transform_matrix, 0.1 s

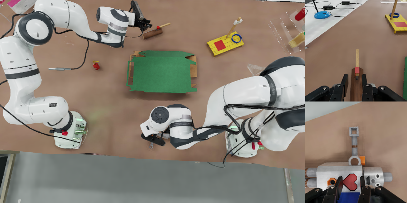R -26 -12 74, -4 -1 -100, 29 96 -2, 37. L 646 74 129, 35 -73 -59, -90 -43 1, 29. Camera -145 23 1114, 26 0 -96, 5 -100 1
right matrix: -0.957 0.287 -0.041 -0.026 0.288 0.957 -0.013 -0.012 0.035 -0.024 -0.999 0.074; gripper: 0.037
left matrix: 0.257 -0.903 0.346 0.646 -0.527 -0.430 -0.733 0.074 0.810 0.006 -0.586 0.129; gripper: 0.029

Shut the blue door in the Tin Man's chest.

right matrix: -0.957 0.287 -0.037 -0.025 0.288 0.958 -0.010 -0.014 0.033 -0.020 -0.999 0.104; gripper: 0.038
left matrix: 0.256 -0.903 0.346 0.647 -0.527 -0.430 -0.733 0.074 0.811 0.006 -0.586 0.129; gripper: 0.030
